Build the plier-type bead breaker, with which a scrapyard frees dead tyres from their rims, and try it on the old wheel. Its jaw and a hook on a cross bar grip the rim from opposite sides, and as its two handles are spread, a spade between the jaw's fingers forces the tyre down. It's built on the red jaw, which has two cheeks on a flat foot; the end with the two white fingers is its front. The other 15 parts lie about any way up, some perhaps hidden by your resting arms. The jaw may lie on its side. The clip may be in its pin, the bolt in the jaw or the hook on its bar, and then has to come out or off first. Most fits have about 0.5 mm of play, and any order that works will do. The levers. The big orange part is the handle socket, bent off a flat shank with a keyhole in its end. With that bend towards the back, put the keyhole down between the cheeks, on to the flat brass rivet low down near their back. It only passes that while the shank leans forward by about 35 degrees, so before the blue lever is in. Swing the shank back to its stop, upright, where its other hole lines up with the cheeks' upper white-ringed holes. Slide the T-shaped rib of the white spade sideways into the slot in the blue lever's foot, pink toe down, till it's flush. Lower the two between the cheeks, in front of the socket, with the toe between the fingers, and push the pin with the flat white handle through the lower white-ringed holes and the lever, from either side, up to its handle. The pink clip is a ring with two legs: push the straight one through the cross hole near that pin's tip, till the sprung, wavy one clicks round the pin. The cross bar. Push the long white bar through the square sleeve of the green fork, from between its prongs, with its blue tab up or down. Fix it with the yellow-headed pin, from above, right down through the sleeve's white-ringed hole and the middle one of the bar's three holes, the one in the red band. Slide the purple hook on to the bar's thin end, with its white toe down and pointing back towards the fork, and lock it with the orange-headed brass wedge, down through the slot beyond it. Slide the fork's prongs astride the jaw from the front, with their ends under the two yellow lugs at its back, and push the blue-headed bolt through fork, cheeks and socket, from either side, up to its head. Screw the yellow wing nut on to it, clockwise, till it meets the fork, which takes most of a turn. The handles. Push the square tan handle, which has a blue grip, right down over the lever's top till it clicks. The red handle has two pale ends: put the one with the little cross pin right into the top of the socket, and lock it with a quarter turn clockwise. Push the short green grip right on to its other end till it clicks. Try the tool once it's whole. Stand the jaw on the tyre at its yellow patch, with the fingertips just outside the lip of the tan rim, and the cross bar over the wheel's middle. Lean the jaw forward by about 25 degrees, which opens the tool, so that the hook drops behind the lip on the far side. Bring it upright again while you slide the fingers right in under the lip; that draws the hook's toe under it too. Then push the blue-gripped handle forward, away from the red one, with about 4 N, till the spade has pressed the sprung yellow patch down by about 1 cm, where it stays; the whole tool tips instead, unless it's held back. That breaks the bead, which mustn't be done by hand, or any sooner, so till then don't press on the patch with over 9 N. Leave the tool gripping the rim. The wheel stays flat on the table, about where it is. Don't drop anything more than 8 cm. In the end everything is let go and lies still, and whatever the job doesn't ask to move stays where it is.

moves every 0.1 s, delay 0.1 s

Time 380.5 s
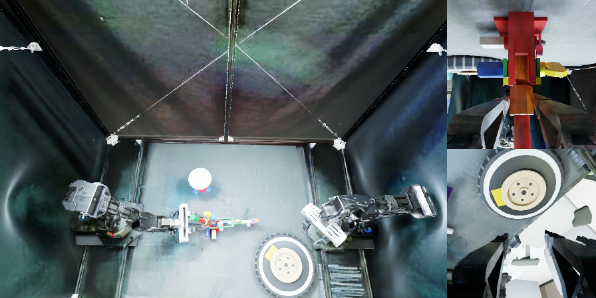C563 R582743279484594471563487423042 L486778304591542508509500400026

L496505499
L496505499
L496505499
L496505499
L496506499
L496505499
L496505499
L496505499500500503518
L496505499500500503518
L497504499500500502515
L501498499
L502497500
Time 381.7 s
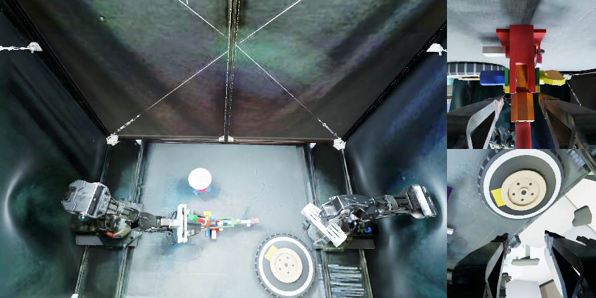C563 R582743279484594471563487423042 L484781304589545508509500400043

L502498500
L501498500
L491492499
L480486498
L472483497
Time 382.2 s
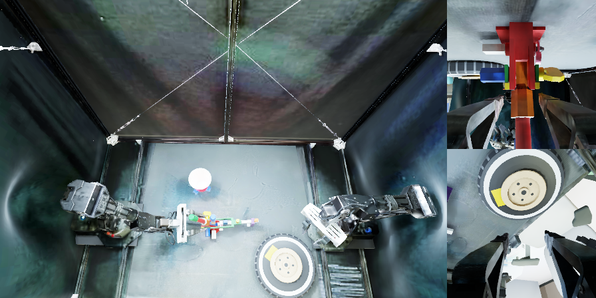C563 R582743279484594471563487423042 L480778303589544508509501400043

L471483497
L477486495499495498500
L483488495498491496500
L490489492497484494500
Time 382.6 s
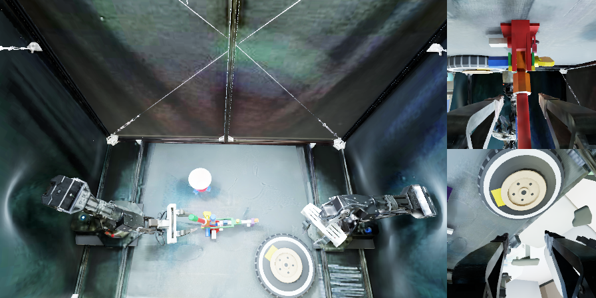C563 R582743279484594471563487423042 L473773301590541514515500401043

L494490494497477492500
L498490491498469490500
L500487490499463487500
L502488488499460486494
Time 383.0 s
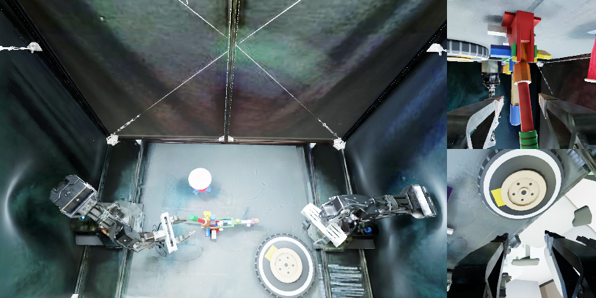C563 R582743279484594471563487423042 L472770297584531545549494413042

L503489488499458485494
L507492490498457484495
L509493490498457484500
L512496493498458484500
